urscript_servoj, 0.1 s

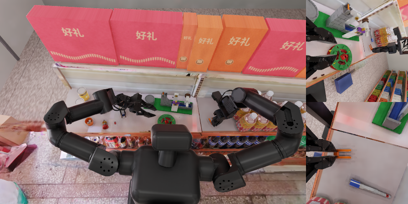R joints -151 -58 155 -110 -139 65 -25, 346 -328 39, -1 0 -100, 36 -93 -1, 9. L joints -119 72 -129 -124 57 3 -37, 368 72 96, 3 -82 -57, -98 8 -16, 32. Camera -167 46 1088, 53 3 -85, 8 -100 1
servoj([-2.6326, -1.0041, 2.7013, -1.9245, -2.4310, 1.1390, -0.4305]) # right
rq_move(232) # right
servoj([-2.0709, 1.2493, -2.2594, -2.1659, 0.9957, 0.0523, -0.6480]) # left
rq_move(177) # left

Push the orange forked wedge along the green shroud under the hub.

rq_move(255) # right
servoj([-2.1119, 1.3237, -2.3664, -2.3112, 1.0560, 0.1243, -0.4382]) # left
rq_move(174) # left
